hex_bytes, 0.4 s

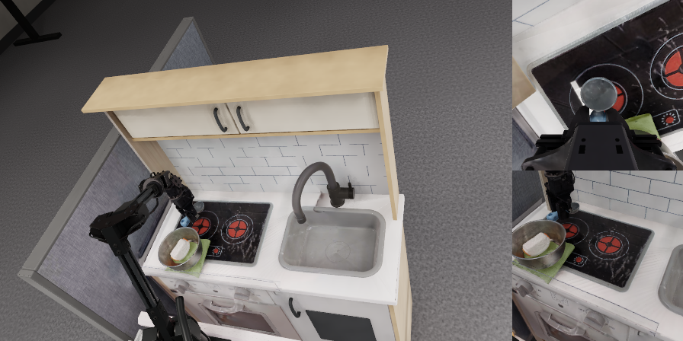R -463 834 687, -1 100 -1, 76 0 -65, 19. Camera 952, -23 70 67, 95 31 0

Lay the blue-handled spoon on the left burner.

8287E189D800800800FFF
